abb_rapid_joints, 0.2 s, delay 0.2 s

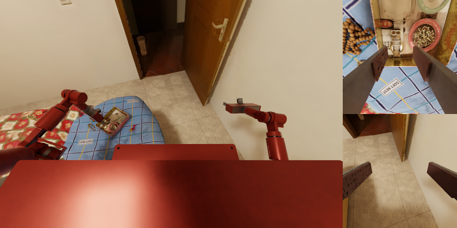R joints 112 -77 -86 -77 17 52 -9, 609 -405 140, 75 0 -66, 1 -100 0, 94. L joints -113 -64 116 -76 -32 87 15, 502 521 87, 3 0 -100, -51 -86 -2, 40. Torso joints 48. Base. Camera 113 0 811, 53 2 -85, 0 -100 -2
T_ROB_R: MoveAbsJ [112.1,-77.1,-86.0,-76.9,17.2,52.0,-9.0], vmax, fine, tool0;
T_ROB_R: g_MoveTo 94.0;
T_ROB_L: MoveAbsJ [-113.5,-63.6,115.5,-76.3,-32.0,87.4,15.1], vmax, fine, tool0;
T_ROB_L: g_MoveTo 40.3;
Set_torso [47.9];
Set_base [0.0,0.0,0.0];

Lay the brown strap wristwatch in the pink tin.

T_ROB_L: MoveAbsJ [-112.6,-60.7,111.6,-95.1,-35.7,98.3,8.2], vmax, fine, tool0;
T_ROB_L: g_MoveTo 94.0;
